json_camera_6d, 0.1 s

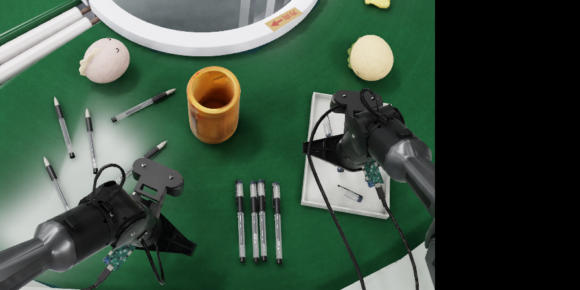R 227 29 892, 5 23 97, -99 -10 7, 24. L -104 142 809, 10 27 96, -91 -37 20, 20. Camera 850, 2 -45 -89
{"right": {"position": [0.227, 0.029, 0.892], "rotation": [-0.109, 0.969, -0.221, -0.993, -0.096, 0.069], "gripper": 0.024}, "left": {"position": [-0.104, 0.142, 0.809], "rotation": [-0.407, 0.889, -0.208, -0.908, -0.370, 0.196], "gripper": 0.020}}

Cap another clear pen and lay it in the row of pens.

{"right": {"position": [0.228, 0.024, 0.898], "rotation": [-0.209, 0.963, -0.171, -0.976, -0.196, 0.094], "gripper": 0.026}, "left": {"position": [-0.144, 0.140, 0.814], "rotation": [-0.498, 0.856, -0.141, -0.852, -0.453, 0.262], "gripper": 0.020}}
